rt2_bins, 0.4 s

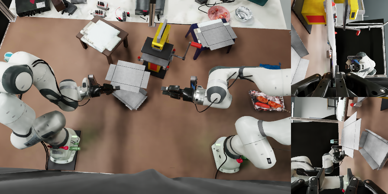R 266 -84 293, 21 95 -24, -3 -24 -97, 51. L 310 194 190, 21 -98 0, 2 0 100, 3. Camera -145 14 1286, 35 0 -94, 5 -100 2

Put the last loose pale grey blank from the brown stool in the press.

0 128 127 127 129 128 128 106 120 55 126 128 128 145 255
